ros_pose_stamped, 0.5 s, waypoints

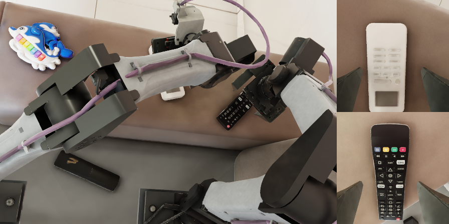R 283 -377 203, 32 -28 -91, -67 -74 -1, 81. L 343 -166 206, 62 20 -76, 33 -94 2, 87. Camera 11 15 868, 29 -25 -92, 5 -96 27
right_pose: {position: {x: 0.2825, y: -0.3772, z: 0.2028}, orientation: {x: 0.911, y: -0.351, z: 0.204, w: 0.073}}
right_gripper: {position: 0.0808}
left_pose: {position: {x: 0.3430, y: -0.1662, z: 0.2057}, orientation: {x: -0.925, y: -0.161, z: -0.341, w: 0.046}}
left_gripper: {position: 0.0870}

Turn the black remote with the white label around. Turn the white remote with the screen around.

right_pose: {position: {x: 0.2768, y: -0.3743, z: 0.1913}, orientation: {x: 0.913, y: -0.352, z: 0.192, w: 0.068}}
right_gripper: {position: 0.0796}
left_pose: {position: {x: 0.3382, y: -0.1612, z: 0.1905}, orientation: {x: -0.930, y: -0.154, z: -0.329, w: 0.057}}
